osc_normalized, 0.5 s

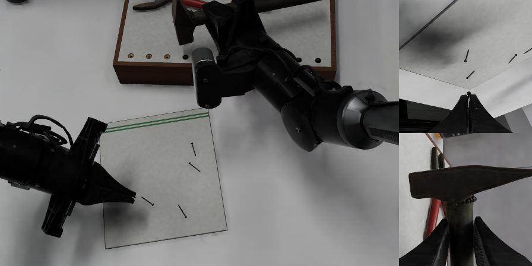R 467 67 120, 78 59 -21, 27 -1 96, 21. L 232 173 67, -2 -70 -72, 88 -35 32, 0. Camera 3 3 707, 44 11 -89, 7 -99 -9

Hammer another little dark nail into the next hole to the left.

[-0.003, 0.004, 0.006, 0.003, -0.003, 0.002, 1.00, 0.172, 0.010, 0.075, 0.037, -0.441, -0.352, 1.00]
